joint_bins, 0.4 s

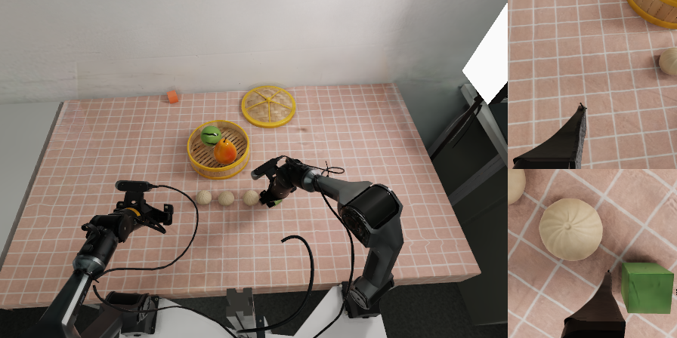R joints 33 105 -62 0 39 1, 316 -98 29, 18 11 -98, 53 -84 0, 60. L joints -7 57 -33 -2 36 2, 249 261 134, 56 -9 -82, -15 -99 0, 99. Camera -126 -10 912, 53 -3 -85, -7 -100 -1

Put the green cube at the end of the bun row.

128 59 153 129 151 127 254 128 128 128 128 128 128 255
